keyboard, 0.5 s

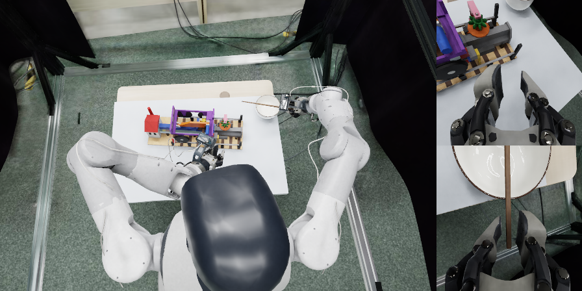R 324 1166 598, -47 82 32, 19 -26 95, 20. L 13 1078 361, 56 49 67, 83 -25 -50, 24. Camera 1235, 0 94 34, 100 0 0

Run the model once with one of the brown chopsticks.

R> d28 r69 s16
